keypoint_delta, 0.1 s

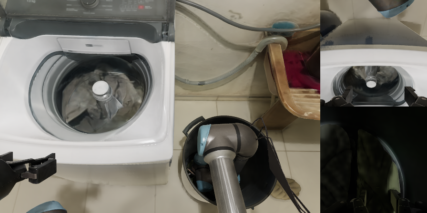R 223 1503 180, 0 98 -19, -95 -5 -30, 46. L -277 495 101, 1 88 48, -100 -1 3, 88. Camera 1575, 0 91 41, 100 0 0

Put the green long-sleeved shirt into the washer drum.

R501496500496500498504500501 L500500500500500500500500500
